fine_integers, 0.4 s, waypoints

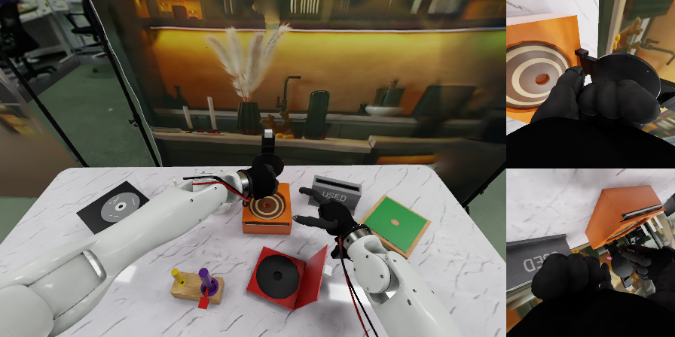R 473 -175 104, 28 91 -29, -94 32 8, 93, tips -48 -89 191, -42 -211 198, 10 -130 121, 20 -128 110, 29 -125 98. L 570 -57 110, 41 9 -91, 52 -84 15, 0, tips -23 156 174, -29 170 178, -16 137 116, -2 136 108, 9 134 100. Camera 74 -30 702, 71 1 -71, -1 -100 -2
47251,-17477,10397,-11038,16390,9217,9300,-4830,-8870,19145,-4210,-21062,19817,1005,-12977,12111,2012,-12769,11039,2887,-12528,9807,57017,-5712,11047,29065,8762,6746,0,-2283,15597,17447,-2894,17032,17788,-1606,13655,11628,-196,13630,10809,940,13403,10030

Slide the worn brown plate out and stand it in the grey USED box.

47251,-17477,10397,-11038,16390,9217,9300,-4830,-8870,19145,-4210,-21062,19817,1005,-12977,12111,2012,-12769,11039,2887,-12528,9807,57090,-5929,9743,28977,8280,6415,0,-2285,15599,17446,-2894,17033,17788,-1606,13654,11628,-196,13629,10808,940,13403,10030
